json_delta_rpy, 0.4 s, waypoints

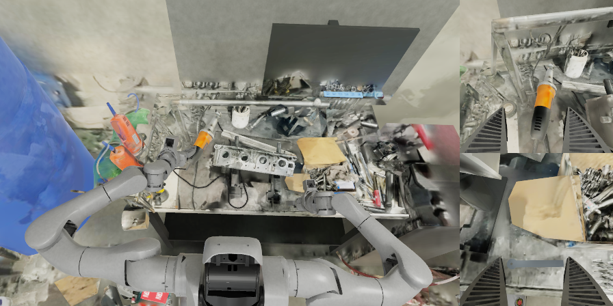R 407 -323 21, 37 3 -93, 8 -100 0, 103. L 571 219 226, 77 -13 -62, -17 -99 0, 95. Camera -110 16 1275, 53 0 -85, 3 -100 2

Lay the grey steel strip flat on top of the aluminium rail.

{"right": {"position": {"x": 0.2, "y": -1.7, "z": -5.7}, "rotation": {"roll": -0.1, "pitch": -0.1, "yaw": 0.0}}, "left": {"position": {"x": -0.1, "y": 0.1, "z": -0.1}, "grip": 0.80}}
